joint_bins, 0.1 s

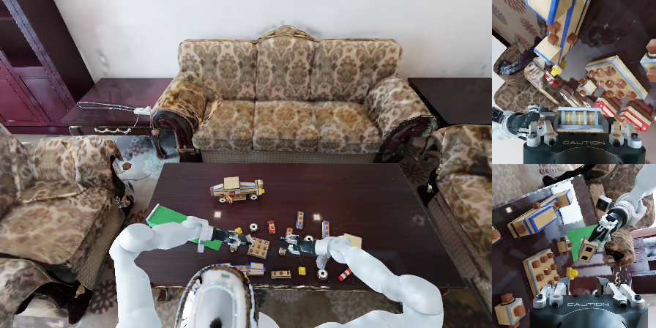R joints 8 26 -74 82 -26 42 17, 499 -162 148, 32 87 -38, 32 27 91, 40. L joints -23 -62 105 -62 66 2 -56, 518 -24 117, 0 -94 -34, 76 22 -61, 63. Camera -81 -59 1262, 70 4 -71, 3 -100 -3

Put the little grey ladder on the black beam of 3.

128 125 128 126 124 133 132 103 124 128 128 119 111 105 143 56
